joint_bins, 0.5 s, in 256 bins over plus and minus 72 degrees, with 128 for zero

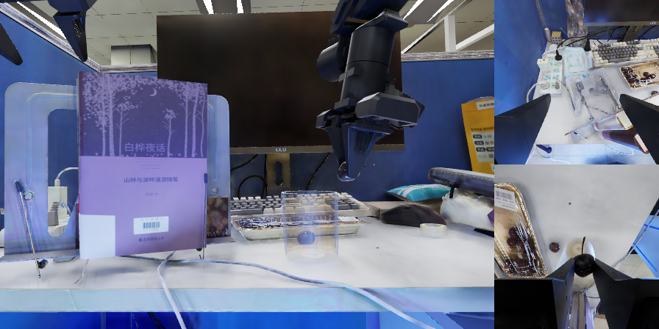R joints 19 123 113 -74 -9 100, 406 -115 121, 4 19 -98, -98 -16 -7, 21. L joints -1 71 80 -49 0 -1, 349 284 280, 76 -1 -65, 0 -100 1, 86. Camera -43 5 117, 100 5 3, 5 -100 -2

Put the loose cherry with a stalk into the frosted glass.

143 137 141 127 142 142 63 128 128 128 128 128 128 255
